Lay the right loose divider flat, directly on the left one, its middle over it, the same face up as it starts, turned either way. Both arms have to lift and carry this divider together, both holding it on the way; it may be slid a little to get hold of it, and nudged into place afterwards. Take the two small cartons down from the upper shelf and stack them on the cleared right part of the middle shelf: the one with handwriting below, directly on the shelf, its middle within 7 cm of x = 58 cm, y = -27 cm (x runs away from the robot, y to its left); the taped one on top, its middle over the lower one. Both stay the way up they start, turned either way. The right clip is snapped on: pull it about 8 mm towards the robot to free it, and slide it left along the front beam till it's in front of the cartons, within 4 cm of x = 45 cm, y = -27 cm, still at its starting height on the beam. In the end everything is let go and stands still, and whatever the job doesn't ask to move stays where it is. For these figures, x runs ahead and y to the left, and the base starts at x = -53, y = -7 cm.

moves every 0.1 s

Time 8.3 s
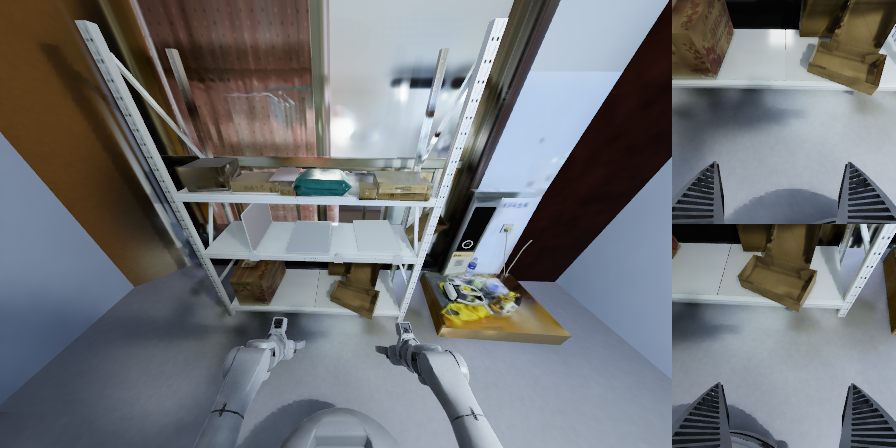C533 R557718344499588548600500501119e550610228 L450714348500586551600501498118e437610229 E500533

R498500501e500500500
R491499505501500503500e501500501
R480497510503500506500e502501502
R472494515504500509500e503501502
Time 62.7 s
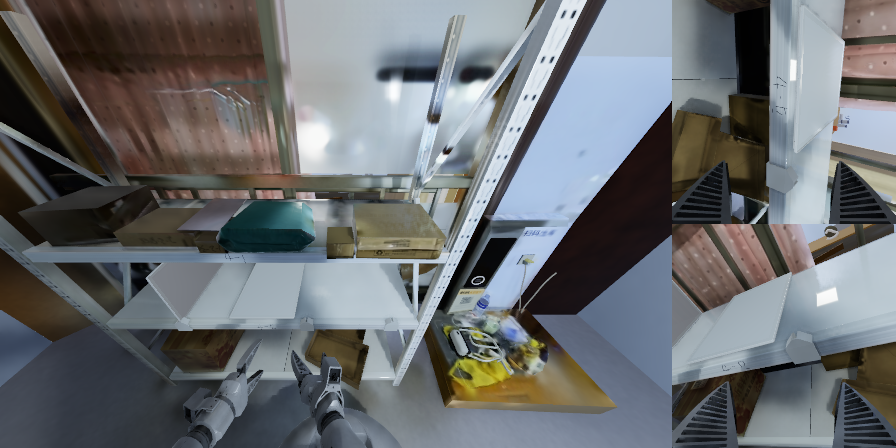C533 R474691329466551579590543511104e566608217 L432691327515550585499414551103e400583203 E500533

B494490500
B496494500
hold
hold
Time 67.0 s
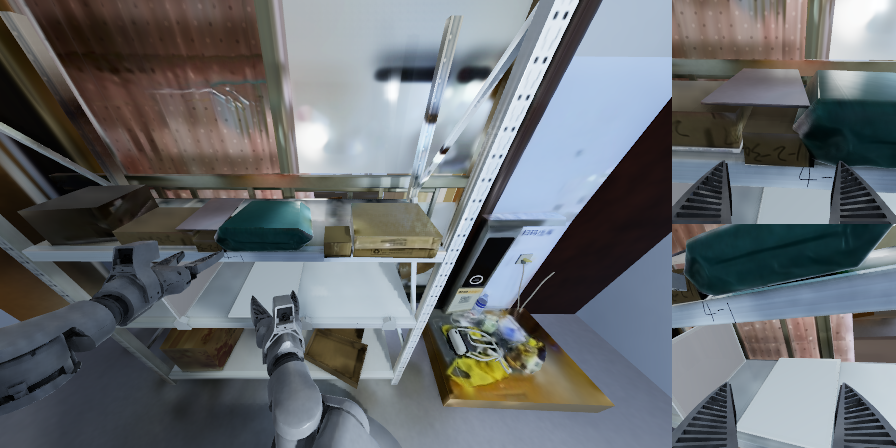C532 R455621345463533587593520532105e556606220 L402595357492534594600501508103e394550193 E500533

R542425527509510493500e482497500
R552431525508511493500e483496500
R559439521506513493500e484496501
R563448516504514494500e484496501
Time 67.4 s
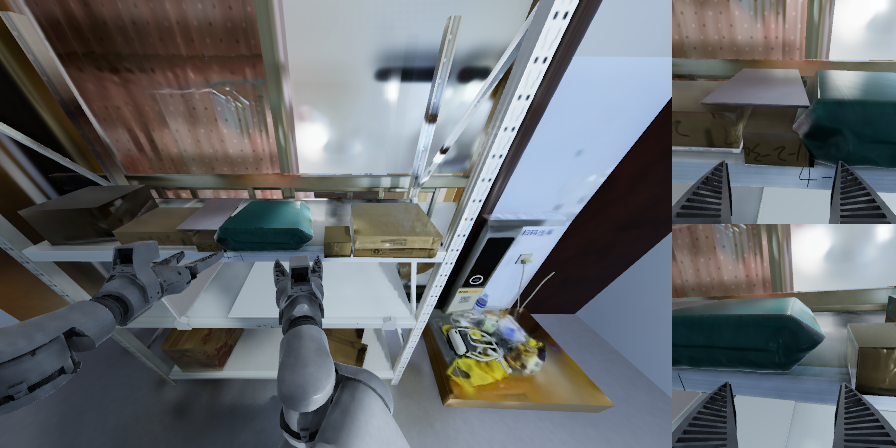C532 R476595354481527594598506518105e549605220 L402595357492534594600501508103e394550193 E500533

R562456512503513496500e486496501
R558465508502512497500e489497501
R550475504501510497500e491497500
R538484502500508498500e493498500
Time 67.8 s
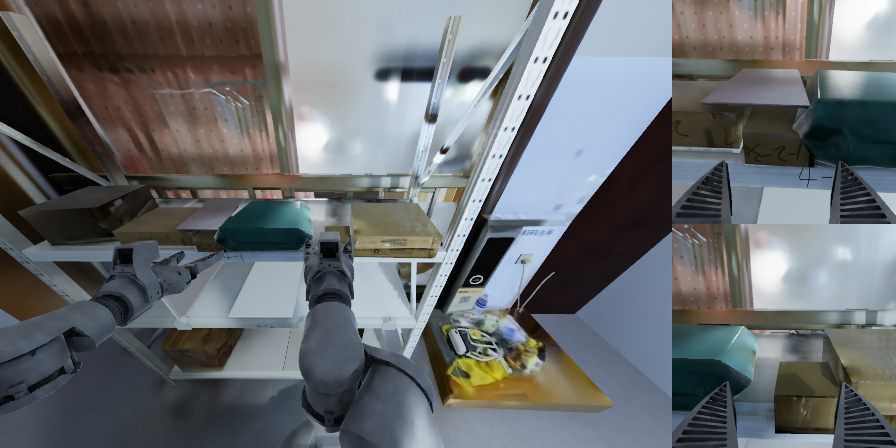C532 R498582357497524597600500503105e545604220 L402595357492534594600501508103e394550193 E500533

R524492501499505499500e495499501
R512496501e498499501
R505498501
R503499501
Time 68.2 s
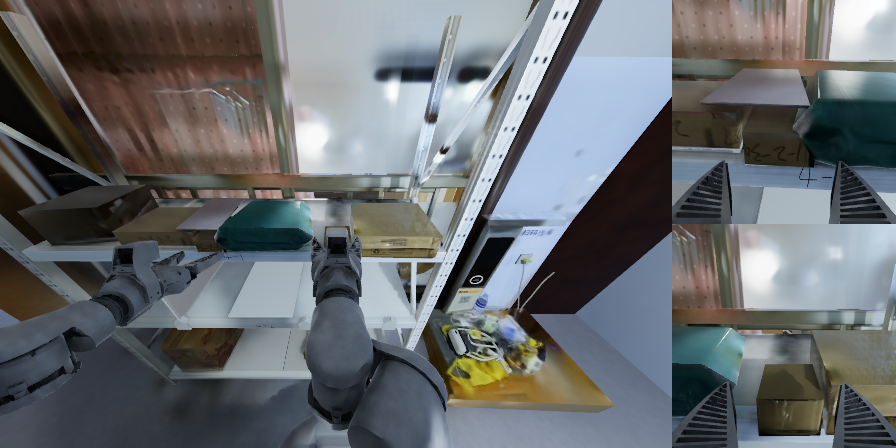C532 R501580357500525597600500500105e544603221 L402595357492534594600501508103e394550193 E500533

R503499501
R503499501
R503499501
R502500501
R502500501
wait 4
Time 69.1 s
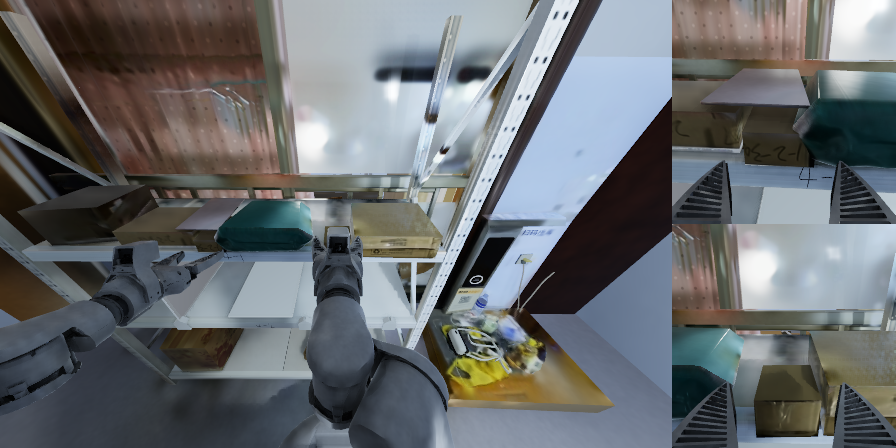C532 R502580358500525597600500500105e544603221 L402595357492534594600501508103e394550193 E500533

R500501507500500500460
R500501513500500500460
R496501515500499500470
R495501514500499500495e487495501
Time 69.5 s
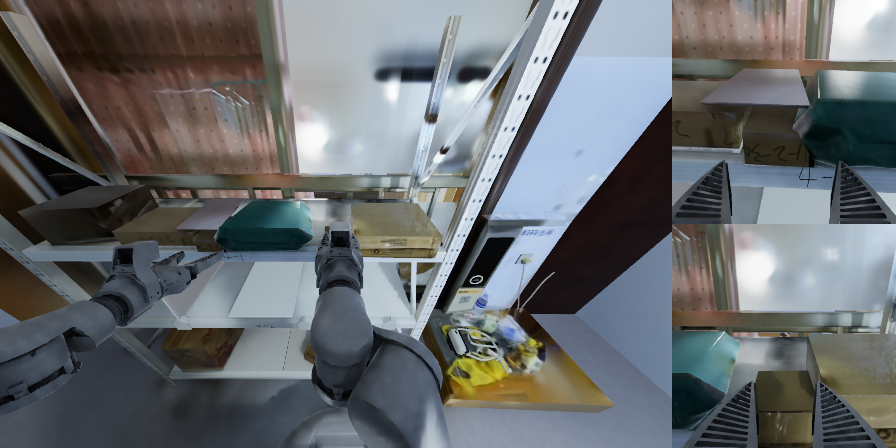C532 R503580363501524597600499499056e542603224 L402595357492534594600501508103e394550193 E500533

R496501514e486494499
R496503514
R497502513
R496504512
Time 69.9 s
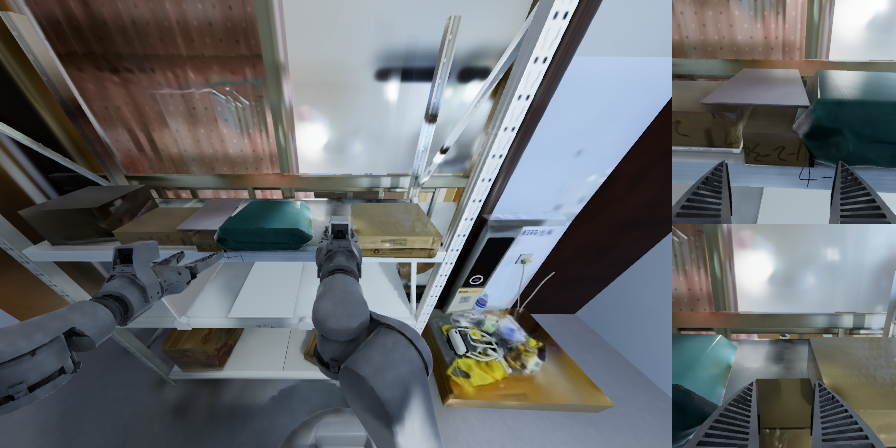C532 R503580368501525597600500499055e538602225 L402595357492534594600501508103e394550193 E500533

R496507512
R496507513
R496507513
R495507513
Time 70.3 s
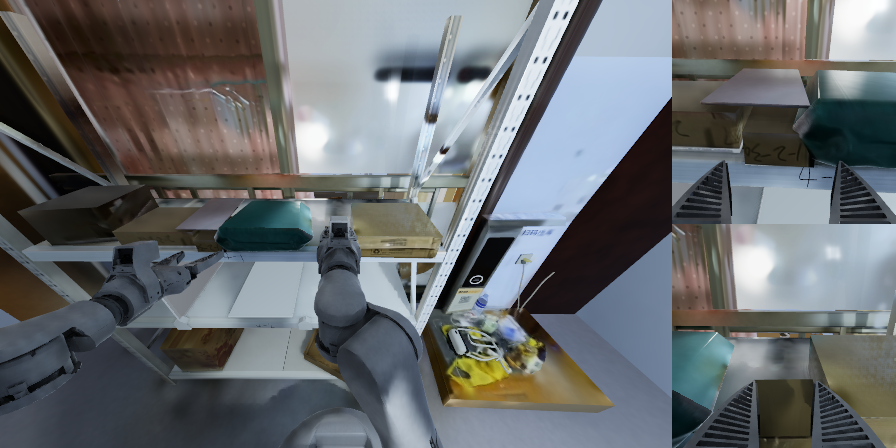C532 R503583373501525597600499499055e538602228 L402595357492534594600501508103e394550193 E500533

R496508514
R496506512
R496507505
R495509499
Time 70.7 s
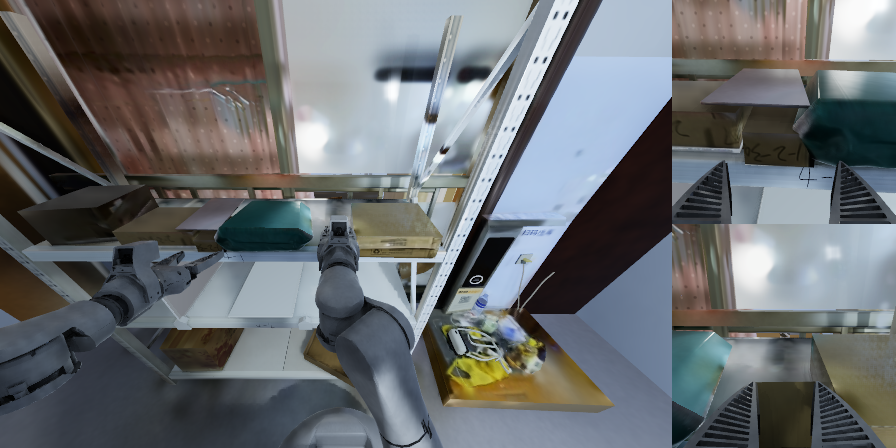C532 R503585376501524597600500499055e538603230 L402595357492534594600501508103e394550193 E500533

R496513497
R497514496
R491510497
R485507498
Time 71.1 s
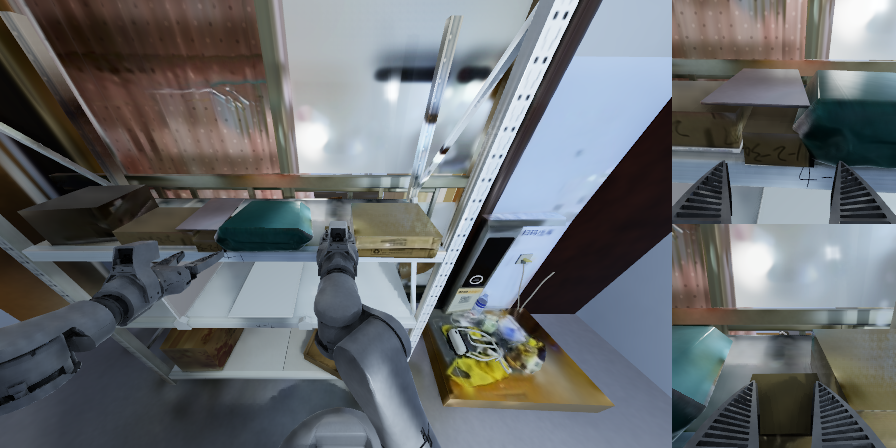C532 R502587376501524597600500499055e539603228 L402595357492534594600501508103e394550193 E500533

R480506499
R483506499
R489499498
R492493498
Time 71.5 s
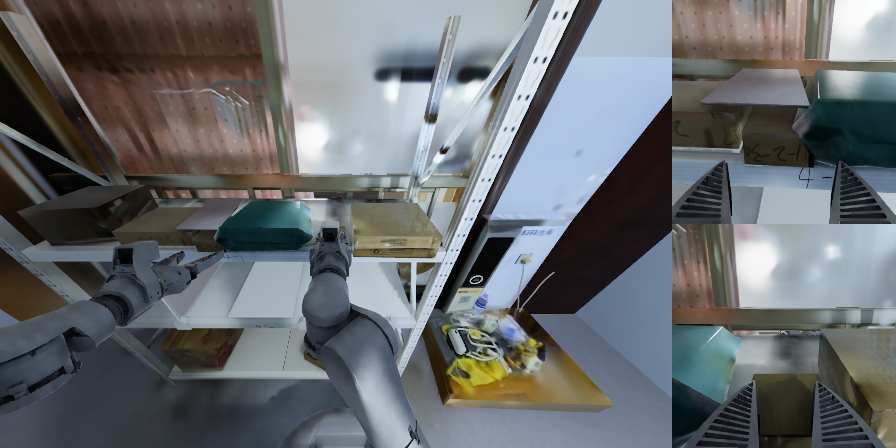C532 R498587375501524597600500499055e537602228 L402595357492534594600501508103e394550193 E500533

R495493499
R498495495500499500540
R498497491500499500540
R498499489500500500524
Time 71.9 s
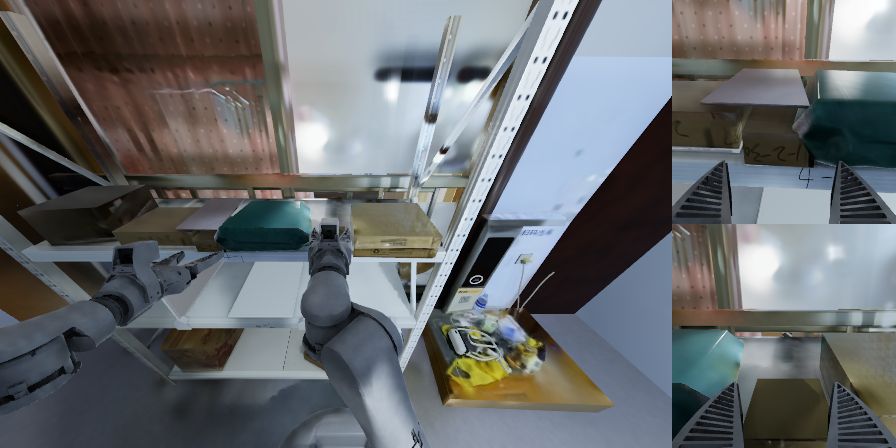C532 R497584373500524597600500500093e536602228 L402595357492534594600501508103e394550193 E500533

R498501490500500500506
R498501491
R499499492
R499499493
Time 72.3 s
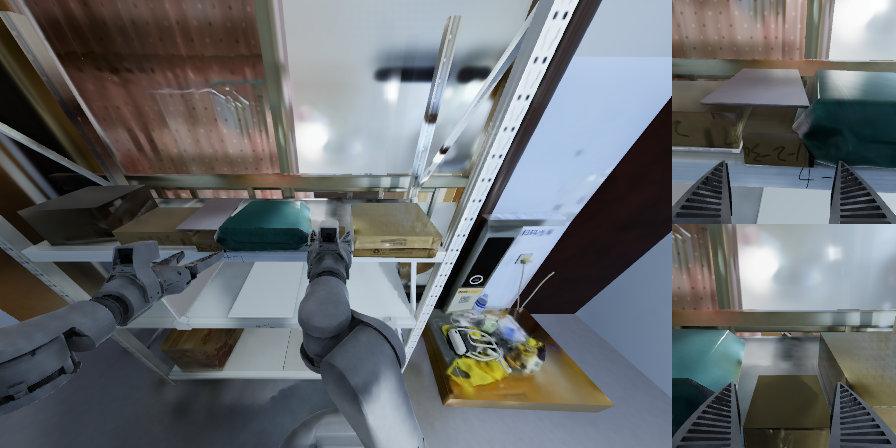C532 R497584370501524597600500499096e537602225 L402595357492534594600501508103e394550193 E500533

R499501493
R498502494
R498502494
R498501494
